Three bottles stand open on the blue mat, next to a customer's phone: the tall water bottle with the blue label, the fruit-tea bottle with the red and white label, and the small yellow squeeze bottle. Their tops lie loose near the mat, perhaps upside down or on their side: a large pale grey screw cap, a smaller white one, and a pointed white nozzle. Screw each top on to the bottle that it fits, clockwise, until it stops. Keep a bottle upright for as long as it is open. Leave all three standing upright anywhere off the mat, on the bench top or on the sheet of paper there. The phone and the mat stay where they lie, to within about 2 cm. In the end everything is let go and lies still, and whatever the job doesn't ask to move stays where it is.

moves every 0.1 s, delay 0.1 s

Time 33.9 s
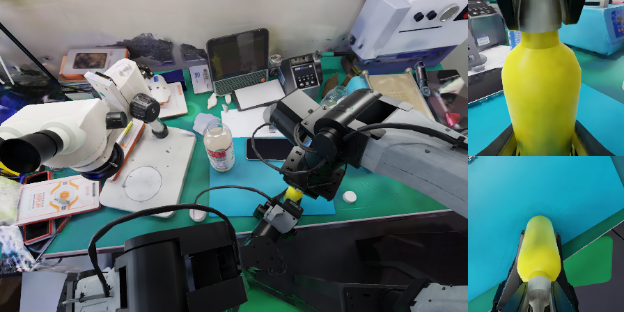C565 R528623286501600499583498445016 L529640287561509578579501438035

hold
hold
L499500501500500500535
L499500501500500500535
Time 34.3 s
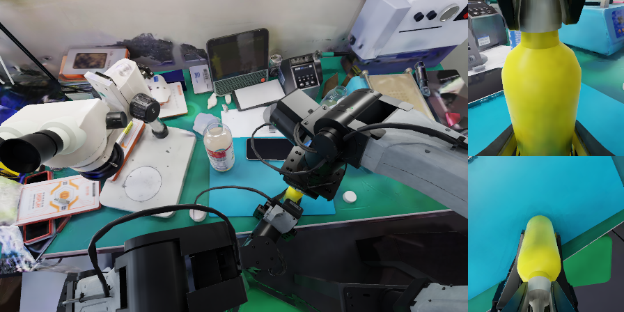C565 R528623286501600499584498445016 L529640287561509579579501438035

L501500500500501500521
L503500498
L504500498
L504501497499503500500
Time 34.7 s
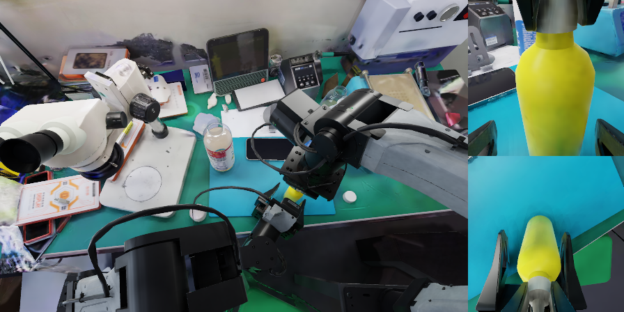C565 R528623286501600499584498445016 L527640288558509581581502441069

L505501497499504500500
R501485500 L498497486497504501500
R501470499 L491494475495504503500
R502471499 L491493476495504503500
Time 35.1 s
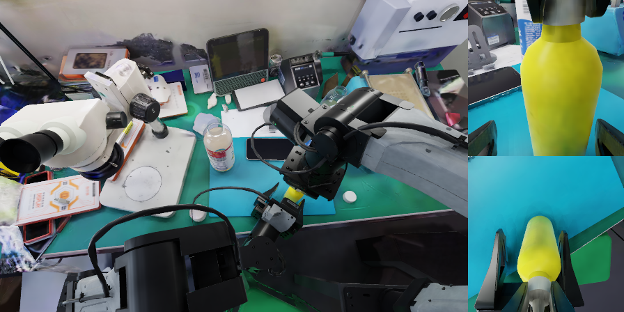C565 R528621286501600498584498445016 L526641287557510581582503442069

R514472494 L492488474496505501500
R527475487 L490490476495504501500
R532472486 L485495477495503503500
R539472488501496501490 L491495483496503502500
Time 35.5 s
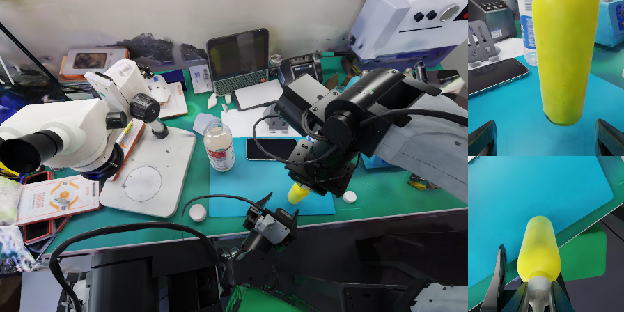C565 R530614285501600497583497445016 L521638281558515580581503441069

R543476489501492501490 L499496489497504500500
R543484490500490501490 L501499493498504500500
R544493492499483501490 L502500494498504500500
R543500495498477501490 L502499494498504500500
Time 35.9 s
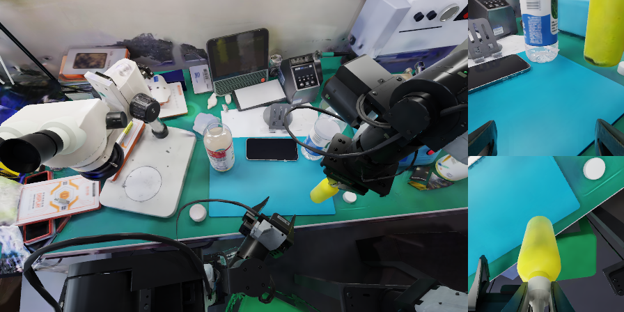C565 R541607284500600498584499446016 L519637278558516580581503441069

R542503499499472502490 L503498494498504500500
R540504502500468502490 L503498494498504500500
R539503502501466502490 L503498494498504500500
R538503503502466502490 L503497494499504499500
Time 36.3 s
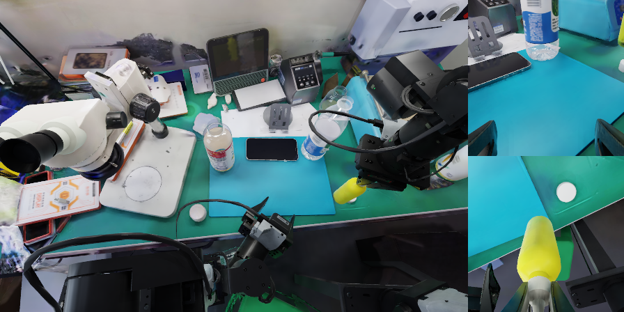C565 R555608284500600494593498462016 L519638278557517580581503441069

R539503502503466501490 L503496494499504499500
R539503503503465501490 L504496494499504499500
R540503504504465500490 L504496494499504499500
R540504505504465500490 L504496494499504499500
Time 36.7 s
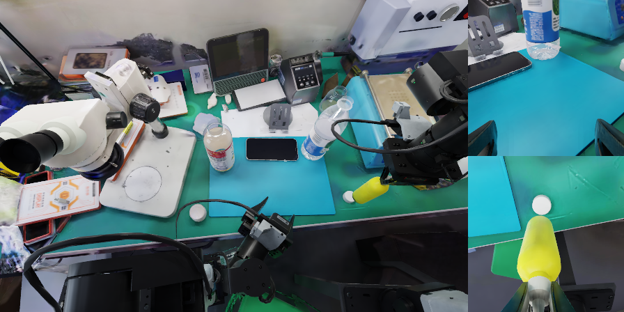C565 R568610285499600493599500489016 L519638278557517580581504442069

R541505505504465499490 L504496494499504499500
R541506505504465499490 L504496494499504499500
R541506505503465499490 L504496495499504499500
R541508505503465499490 L504496495498504499500
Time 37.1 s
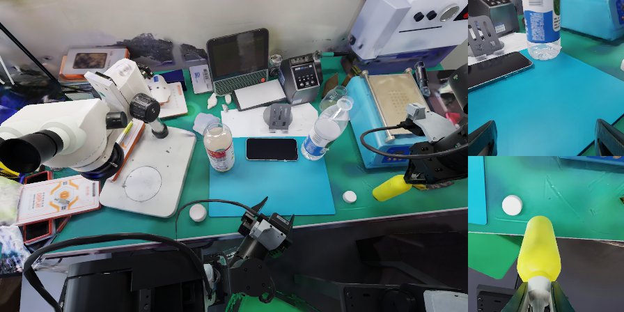C565 R580611287499600494599502517016 L519638278557517581581504442069

R542509505502465499490 L504496494498504499500
R542510505502465499490 L504496494498505499500
R541511504502466499490 L505495494499505498500
R537511504502469499490 L505495494499505498500
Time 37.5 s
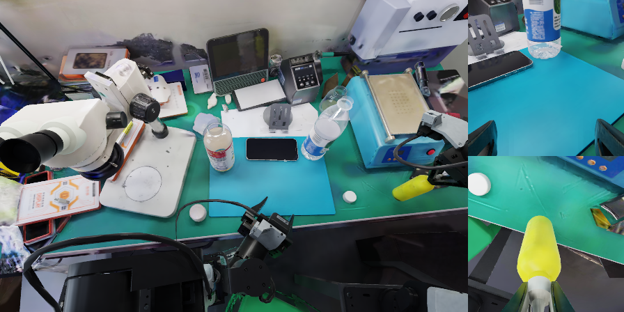C565 R595613287500600495589502546016 L519638278557518581581504442069

R530510504502474498490 L505495493499505498500
R520514503502480498490 L505495493499505498500
R512517503502486498490 L505495493499505498500
R508519501501491499490 L505495494499505498500
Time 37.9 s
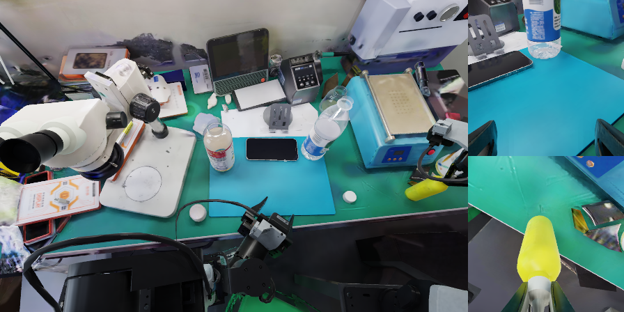C565 R603616288501600496578502563016 L519638278557518581581504442069

R507517501501494499490 L505495494499505498500
R507511502502496499490 L505495495499504498500
R505510502502497499490 L505494494499504498500
R504511501 L505494495499504498500
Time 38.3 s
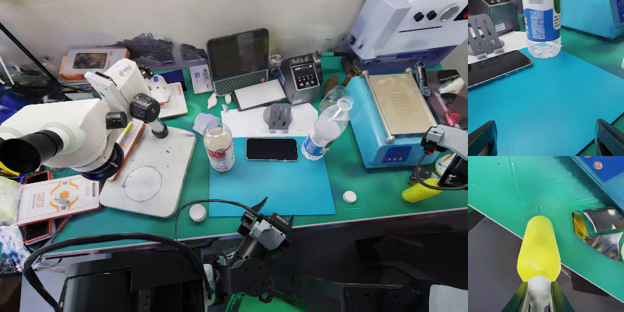C565 R604620288501600496573502568016 L519638278557518581581504442069

R503512500 L505494495499504498500
R503513500 L504495495499504498500
R503512500 L504495495499504498500
R503510500 L504495495499504498500
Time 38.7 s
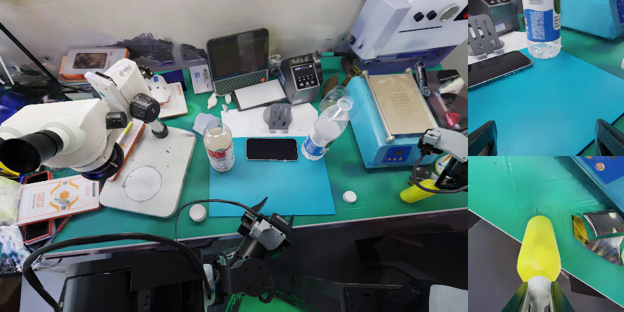C565 R604623288501600497572501569016 L519638278557518581581504442069

R503507500 L505495495499504498500
R503505500 L505495495499504498500
R502504499 L504495495499504498500
R502504499 L504496496499504499500
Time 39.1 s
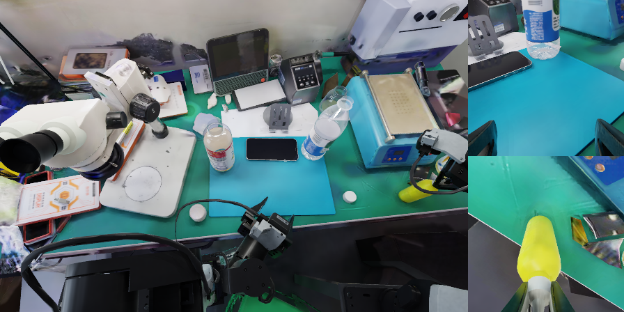C565 R605624288502600497572501569016 L519638278557518580581504441069

R502504498 L504496496499503499500
R502504498 L504496496499503499500
R502504498 L504498496499503499500
R502504498 L504498496499503499500
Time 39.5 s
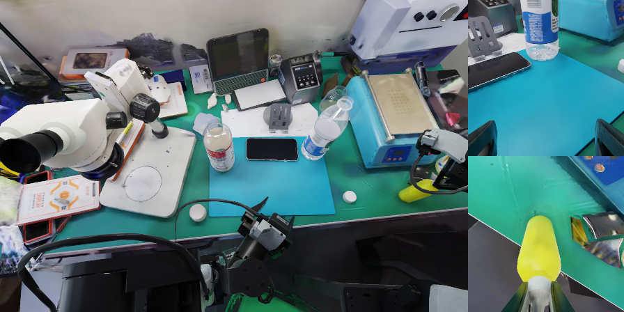C565 R605624289502600497572501569016 L519637278558517580581503441069

R502504498 L503498496499503499500
R502503499 L504498496499503499500
R501503499 L503498496499503499500
R501503499 L504498496499503499500
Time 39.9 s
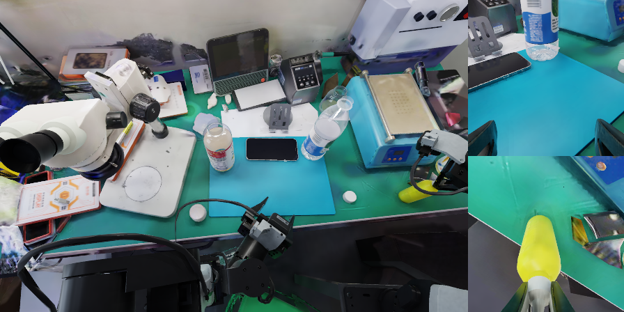C565 R605624288502600497572501570016 L519637278558517580581503441069

R501503500 L504498496499503499500
R501503499 L503498496499503499500
R501503499 L503498496499503499500
R501503499 L504498496499503499500
R501503499 L504498496499503499500
R501503499 L504498496499503499500
R501503499 L504498496499503499500
R501503499 L503499496499503499500
R501503499 L503498497
R501503499 L502499498
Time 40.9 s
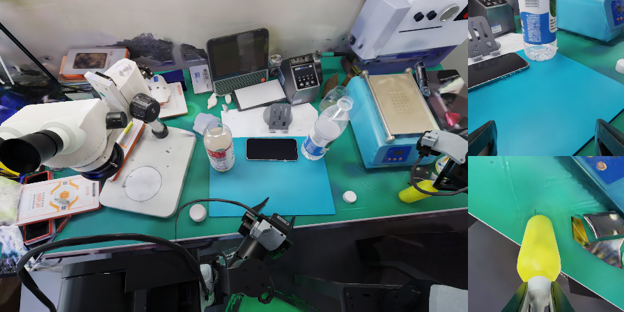C565 R605624288502600497572501570016 L519637278558517579580503440069

R501503499 L502499498
R501503499 L501499498
R501503499 L501499498
R501503499500500499531 L501499498
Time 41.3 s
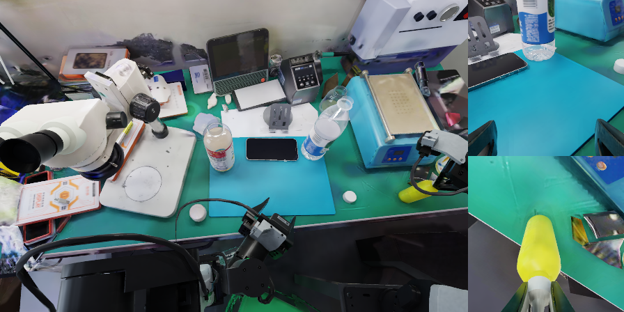C565 R605624288502600497572501570016 L519637277559517579580502440069

R501503499500500499531
R501502499500500499523 L501499499
hold
hold
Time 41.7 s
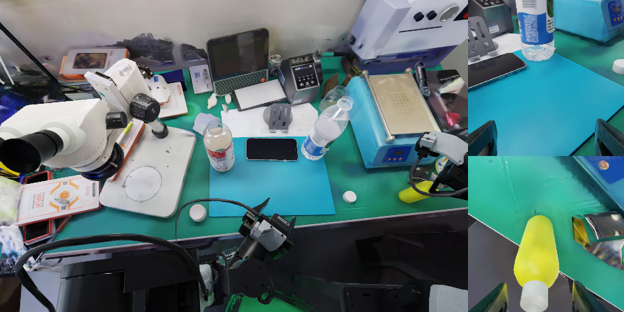C565 R605625288502600497572501570046 L520637277559517578579502439069

hold
R500484500 L508496512500503500529
R500469501 L515493524499505501529
R500466501 L516492524500505501515
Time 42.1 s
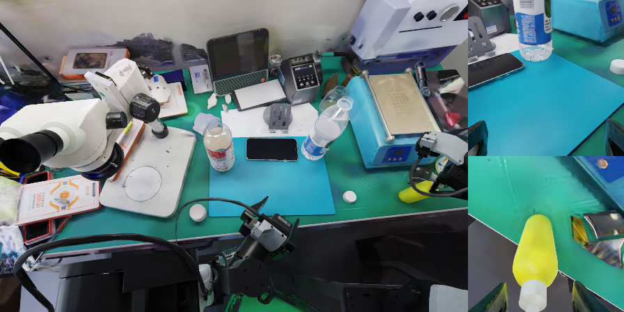C565 R605624288502600497572500570046 L520637278561518577578501438090

R499460500 L519490530500506501500
R497459494 L522491530501509502500
R496452493 L524491535501511503500
R496463493497500502500 L519492528501509502500
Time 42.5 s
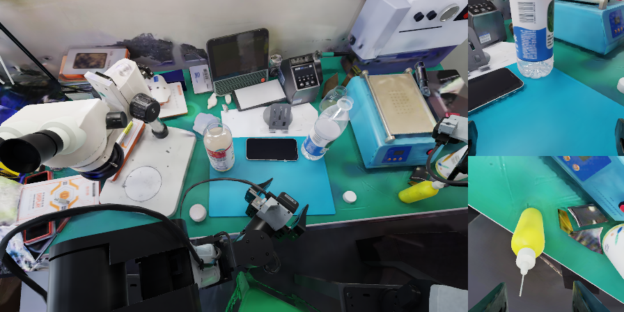C565 R606612290504600500572497570046 L525634288564518575576499435097

R490479491496496502500 L520493526501510503500
R485493491494491503500 L521492527501512503500
R483496494495487502500 L524489536502512503500
R486495497497489502500 L517492529502509502500
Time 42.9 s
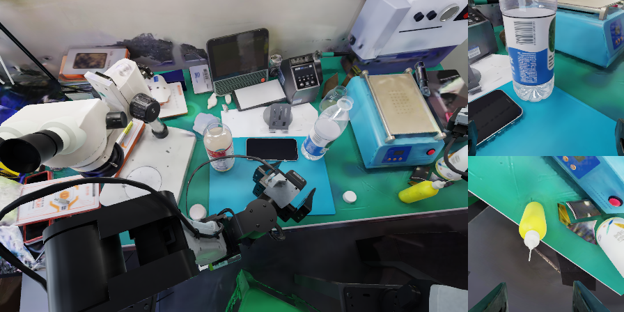C565 R605605289504600499569498572046 L530630297570517569570499429097

R483502499498485502505 L516495527501510503500
R480508499499481501505 L516499527500512504500
R481509500499482501500 L514500524500510504500
R480510501501480501500 L509504518501506504500
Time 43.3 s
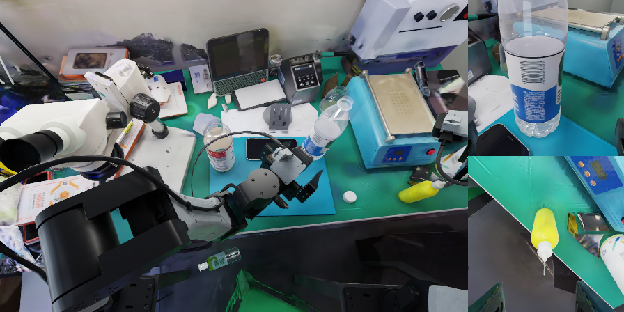C565 R600607289502600496558502582050 L535625307576515564565498424097

R480510504503478501500 L505513504500505505500
R476514503503474501500 L505516500500504505500
R474516504503472501500 L504514500500502504500
R474516505504472502500 L503513502500501504500
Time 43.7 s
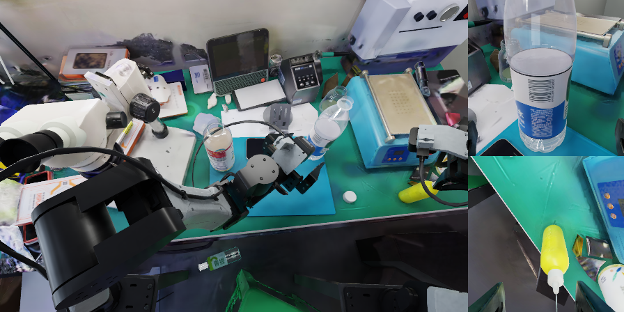C565 R593613288502600495538504592050 L536624309578516561562498421097

R474516506504472502500 L503513502500501504500
R474516506504472502500 L503513502500501504500
R473516506504471502500 L503512502500501503500
R472517505504471503500 L503511502500501503500
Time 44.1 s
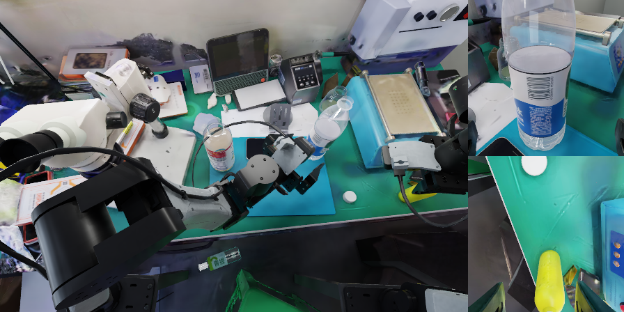C565 R586620288503600495510504599050 L536624309578516560561499421097

R472517504504471503500 L503511503501501503500
R472517504504472503500 L503511503501501503500
R472517504504472504500 L503511503501500503500
R472516504504473504500 L503511503
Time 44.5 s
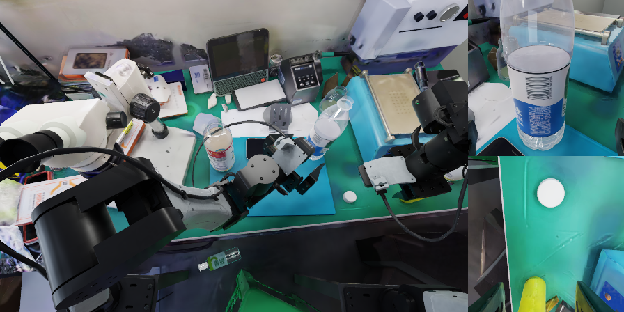C565 R579626288503600496485504599050 L536624309578516560561499421097

R474515503504475504500 L503511503
R478512503504479504500 L502511504
R483511503503485503500 L502511504
R487509504503489503500 L502508503
